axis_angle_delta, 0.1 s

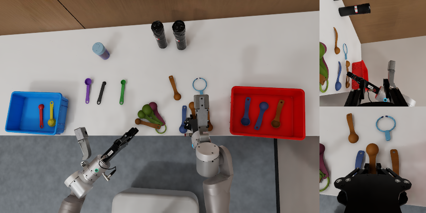R 555 -208 34, 57 13 -81, 8 -99 -11, 15. L 493 -3 144, 70 -72 -1, -6 -7 100, 36. Camera 447 -216 861, 18 17 -97, 1 -99 -17

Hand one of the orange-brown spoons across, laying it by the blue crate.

right position: 0.0 2.7 2.6; rotation: 0.99 -0.03 -0.10 15.1; gripper: 0.0
left position: -0.4 -0.3 -0.8; rotation: -0.70 0.71 -0.11 5.1; gripper: 3.5
